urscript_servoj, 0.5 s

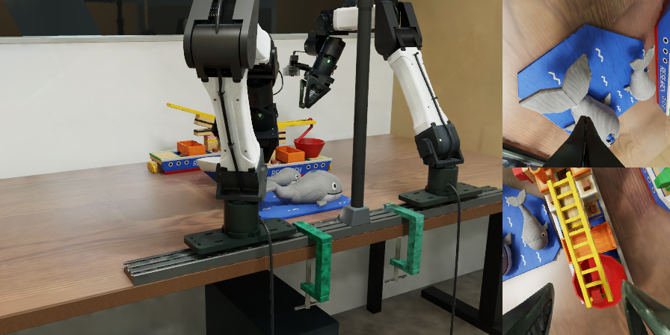R joints 0 123 121 -85 -28 -67, 422 -168 198, 5 46 -89, 93 -34 -12, 56. L joints -41 57 39 -46 0 -100, 177 103 125, 33 -27 -91, 79 -44 42, 0. Camera -784 651 379, 86 -46 -24, -47 -88 0
servoj([-0.0041, 2.1475, 2.1160, -1.4840, -0.4857, -1.1723]) # right
rq_move(106) # right
servoj([-0.7190, 0.9996, 0.6734, -0.8053, 0.0038, -1.7476]) # left
rq_move(255) # left

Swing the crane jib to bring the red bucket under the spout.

servoj([0.0328, 2.1724, 2.1441, -1.4792, -0.5317, -1.4282]) # right
servoj([-0.7112, 0.9860, 0.6557, -0.8082, 0.0021, -1.7536]) # left
